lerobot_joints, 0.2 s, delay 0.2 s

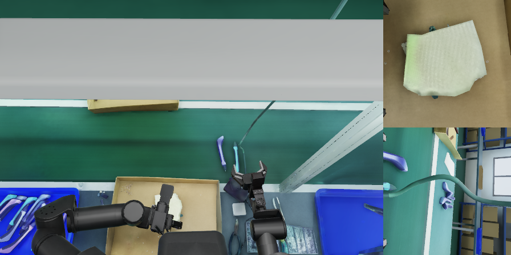R joints 18 -10 1 -108 -8 10 4, 462 -233 125, 95 13 -27, 14 -99 2, 107. L joints -49 53 -92 -129 130 19 80, 206 113 90, 0 0 -100, -18 -98 0, 107. Camera 67 -5 1356, 41 1 -91, 1 -100 0
{"right_j1.pos": 17.9, "right_j2.pos": -10.4, "right_j3.pos": 1.2, "right_j4.pos": -107.6, "right_j5.pos": -7.6, "right_j6.pos": 10.4, "right_j7.pos": 3.6, "right_grip.pos": 100, "left_j1.pos": -49.2, "left_j2.pos": 52.6, "left_j3.pos": -92.1, "left_j4.pos": -129.0, "left_j5.pos": 130.3, "left_j6.pos": 18.7, "left_j7.pos": 79.7, "left_grip.pos": 100}

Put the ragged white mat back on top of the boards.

{"right_j1.pos": 17.9, "right_j2.pos": -10.4, "right_j3.pos": 1.2, "right_j4.pos": -107.6, "right_j5.pos": -7.6, "right_j6.pos": 10.4, "right_j7.pos": 3.6, "right_grip.pos": 100, "left_j1.pos": -52.1, "left_j2.pos": 52.7, "left_j3.pos": -94.9, "left_j4.pos": -129.3, "left_j5.pos": 130.9, "left_j6.pos": 17.2, "left_j7.pos": 78.8, "left_grip.pos": 100}
